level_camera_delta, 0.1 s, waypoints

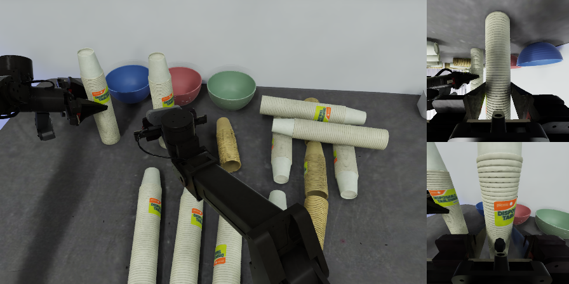R -124 493 568, -35 14 93, 94 2 35, 48. L -282 471 581, 80 41 45, -48 -3 88, 46. Camera 607, 0 73 68, 100 0 0

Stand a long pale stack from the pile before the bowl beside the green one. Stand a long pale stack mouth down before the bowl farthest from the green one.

R497514500500498498489 L502505499499502496490
